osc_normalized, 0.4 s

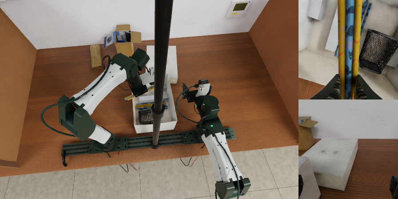R 240 -217 188, 99 12 -8, 12 -99 -5, 93. L 208 49 209, 7 -21 -97, -95 -32 0, 19. Camera -190 34 890, 46 -3 -89, -9 -100 -2

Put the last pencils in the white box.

[0.000, 0.000, 0.000, 0.000, 0.000, 0.000, -1.00, 0.034, -0.225, -0.173, -0.003, -0.008, -0.303, 0.73]
